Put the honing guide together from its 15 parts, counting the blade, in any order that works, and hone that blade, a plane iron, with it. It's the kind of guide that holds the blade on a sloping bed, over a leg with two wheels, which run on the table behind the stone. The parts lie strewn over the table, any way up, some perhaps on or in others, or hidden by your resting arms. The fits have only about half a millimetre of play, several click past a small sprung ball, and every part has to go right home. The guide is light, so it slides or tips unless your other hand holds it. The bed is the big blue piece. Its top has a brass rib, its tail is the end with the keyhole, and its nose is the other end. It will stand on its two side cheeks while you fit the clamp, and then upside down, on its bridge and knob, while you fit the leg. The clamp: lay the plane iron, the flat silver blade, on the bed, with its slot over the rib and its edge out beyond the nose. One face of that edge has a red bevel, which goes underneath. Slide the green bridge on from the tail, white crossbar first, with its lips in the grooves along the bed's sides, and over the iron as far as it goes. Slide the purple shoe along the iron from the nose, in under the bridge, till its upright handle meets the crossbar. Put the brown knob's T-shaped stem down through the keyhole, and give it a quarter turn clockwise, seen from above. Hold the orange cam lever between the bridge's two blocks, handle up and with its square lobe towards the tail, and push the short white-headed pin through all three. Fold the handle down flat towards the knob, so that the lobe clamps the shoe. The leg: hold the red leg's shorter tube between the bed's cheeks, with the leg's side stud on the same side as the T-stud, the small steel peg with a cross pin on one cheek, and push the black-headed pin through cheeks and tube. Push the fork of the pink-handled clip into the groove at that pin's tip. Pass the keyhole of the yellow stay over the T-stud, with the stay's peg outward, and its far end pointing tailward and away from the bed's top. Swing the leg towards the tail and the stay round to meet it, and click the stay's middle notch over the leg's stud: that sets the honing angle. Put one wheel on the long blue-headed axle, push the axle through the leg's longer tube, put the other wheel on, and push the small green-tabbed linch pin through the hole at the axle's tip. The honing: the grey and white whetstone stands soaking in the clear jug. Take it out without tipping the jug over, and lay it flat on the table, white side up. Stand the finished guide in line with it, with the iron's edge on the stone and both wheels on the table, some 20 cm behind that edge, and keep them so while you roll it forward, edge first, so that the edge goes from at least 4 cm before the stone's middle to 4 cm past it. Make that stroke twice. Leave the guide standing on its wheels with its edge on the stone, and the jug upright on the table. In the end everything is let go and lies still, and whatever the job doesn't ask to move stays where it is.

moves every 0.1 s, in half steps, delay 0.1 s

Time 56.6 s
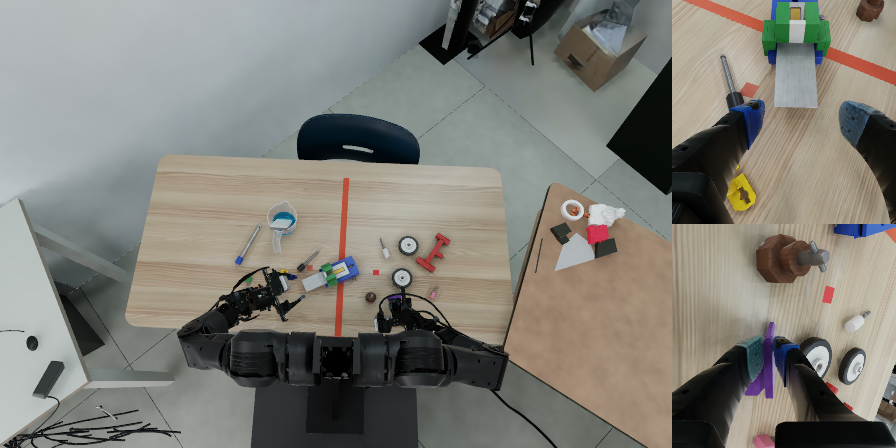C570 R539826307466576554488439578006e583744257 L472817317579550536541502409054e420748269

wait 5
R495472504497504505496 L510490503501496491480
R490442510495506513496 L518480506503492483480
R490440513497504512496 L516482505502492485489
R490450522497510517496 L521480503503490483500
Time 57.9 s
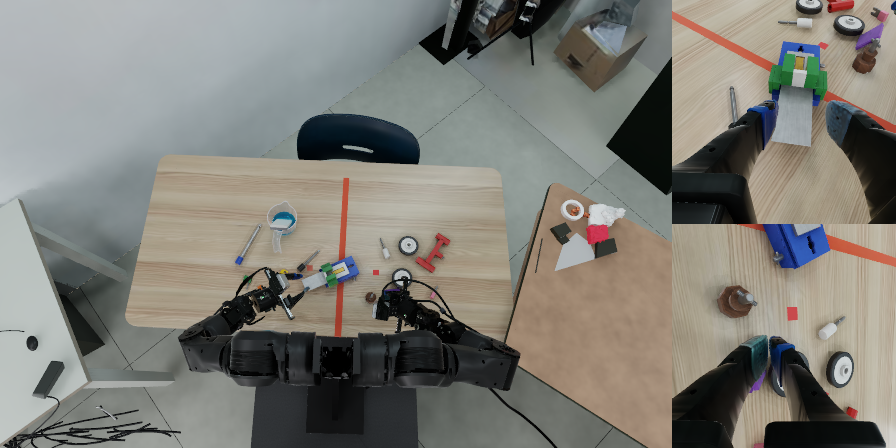C570 R533811311454571553514447584000e586739257 L477809319583532547551495414035e420750267

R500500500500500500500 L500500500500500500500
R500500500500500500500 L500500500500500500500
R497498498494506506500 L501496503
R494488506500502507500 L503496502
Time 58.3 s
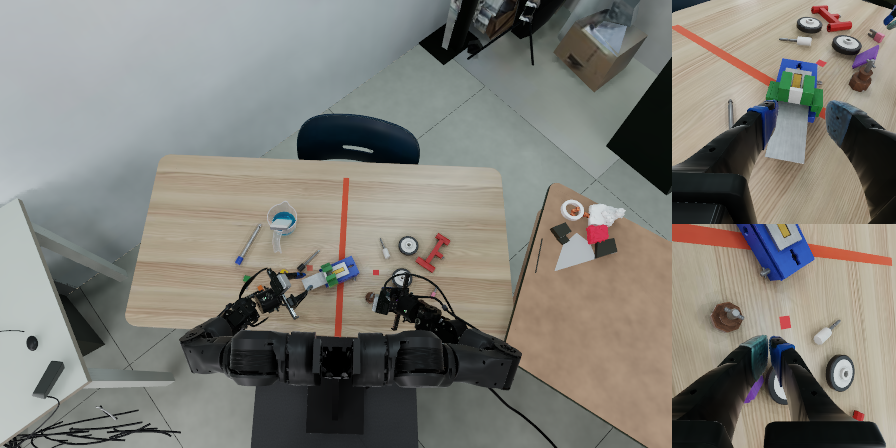C570 R531809313451569553521450584000e586738258 L479807319583527549553493415035e421750266

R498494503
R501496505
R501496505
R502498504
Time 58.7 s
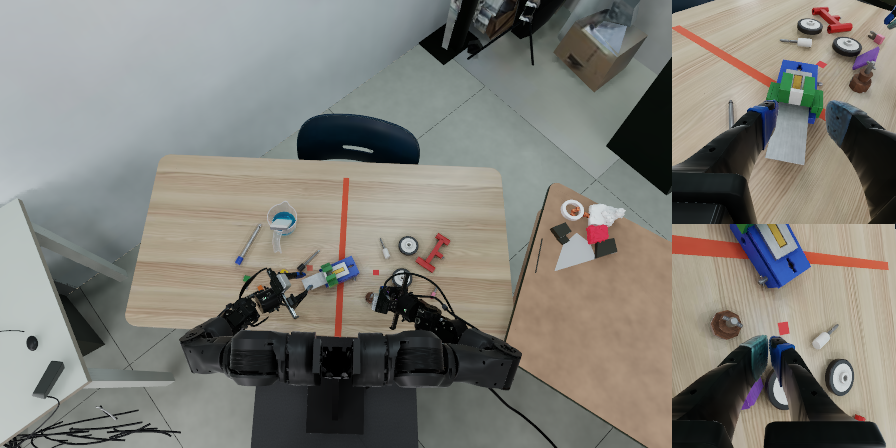C570 R530808313449568553522451584000e586738258 L479807320583526550553493415035e421750266

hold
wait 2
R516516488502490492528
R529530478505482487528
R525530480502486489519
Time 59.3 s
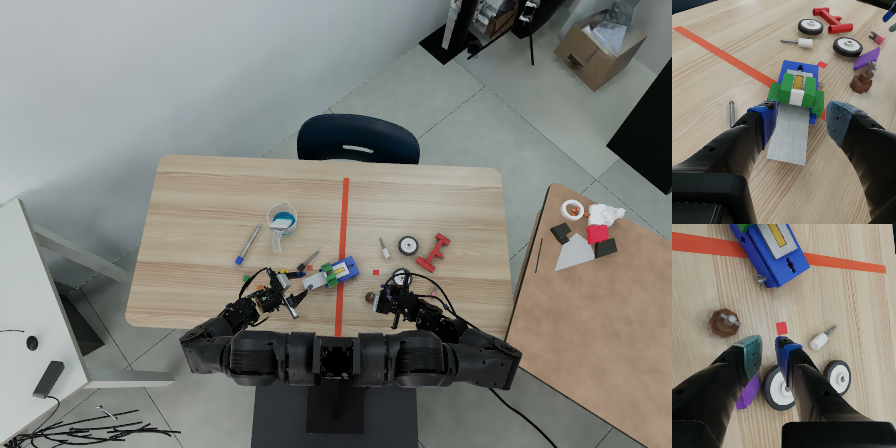C570 R532809313448567553518448584017e586738258 L479806320583526550553493415035e421750266

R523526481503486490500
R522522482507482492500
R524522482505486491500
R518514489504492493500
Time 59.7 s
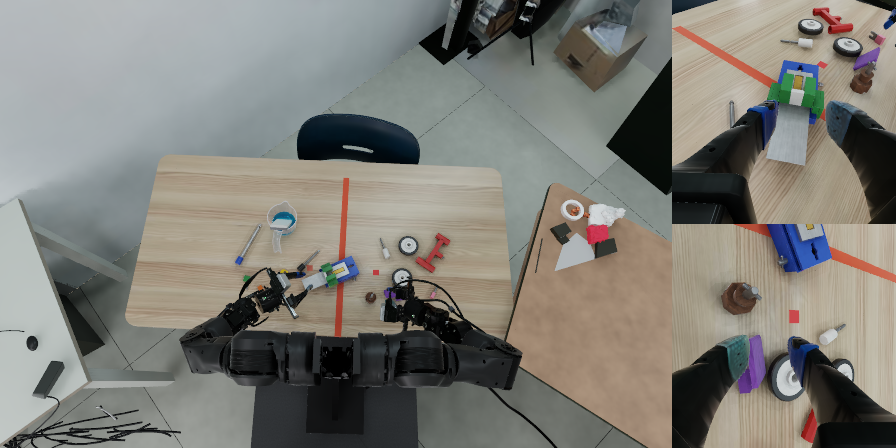C570 R536813310447569549506445583028e587738258 L479806320583526550553493415035e421750266

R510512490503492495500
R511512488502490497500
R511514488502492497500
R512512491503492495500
